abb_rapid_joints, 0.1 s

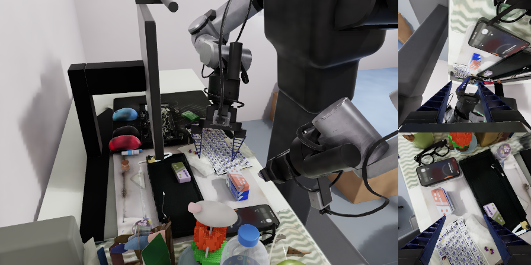R joints -57 -28 71 -114 -39 72 -66, 277 76 85, 20 43 -88, 94 -35 4, 93. L joints -11 102 -56 -123 148 27 12, 181 221 131, 5 -65 -76, 95 27 -17, 62. Camera 500 722 574, -22 -83 -51, -97 25 1
T_ROB_R: MoveAbsJ [-56.6,-28.4,70.8,-113.9,-38.8,72.0,-66.4], vmax, fine, tool0;
T_ROB_R: g_MoveTo 93.0;
T_ROB_L: MoveAbsJ [-11.1,101.8,-55.9,-122.9,148.2,27.4,11.6], vmax, fine, tool0;
T_ROB_L: g_MoveTo 62.5;

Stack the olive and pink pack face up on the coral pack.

T_ROB_R: MoveAbsJ [-53.4,-29.8,69.2,-114.4,-33.2,72.2,-59.7], vmax, fine, tool0;
T_ROB_R: g_MoveTo 94.1;
T_ROB_L: g_MoveTo 62.8;
